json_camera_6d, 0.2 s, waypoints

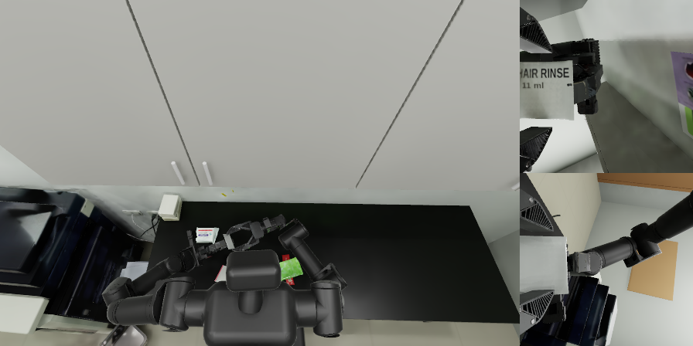R -137 309 1196, -92 36 -14, -39 -86 32, 70. L -136 312 1202, 88 -43 -21, -31 -18 -93, 87. Camera 1403, -1 -55 -83
{"right": {"position": [-0.137, 0.309, 1.196], "rotation": [0.004, -0.348, -0.938, -0.390, -0.864, 0.318], "gripper": 0.070}, "left": {"position": [-0.136, 0.312, 1.202], "rotation": [-0.362, -0.885, 0.292, -0.309, -0.182, -0.933], "gripper": 0.087}}

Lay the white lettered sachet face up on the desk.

{"right": {"position": [-0.137, 0.308, 1.196], "rotation": [0.004, -0.347, -0.938, -0.391, -0.864, 0.318], "gripper": 0.060}, "left": {"position": [-0.134, 0.311, 1.200], "rotation": [-0.364, -0.884, 0.292, -0.311, -0.180, -0.933], "gripper": 0.070}}
